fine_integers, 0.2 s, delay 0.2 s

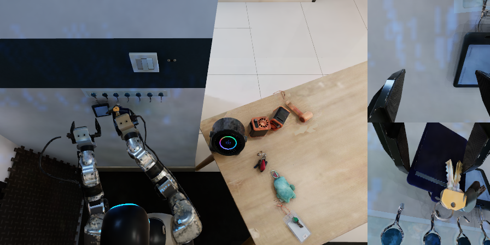R 454 60 242, 96 27 -7, -27 96 -1, 58. L 447 216 228, 100 9 5, 9 -99 -12, 80. Camera -56 -124 1121, 45 -5 -89, -13 -99 -1
45384,6046,24161,-2295,16272,2050,5761,44654,21608,22787,-20693,320,-21652,7960

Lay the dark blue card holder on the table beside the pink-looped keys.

43989,5215,24737,-2203,16287,2046,1715,44652,21593,22778,-20686,311,-21670,7960
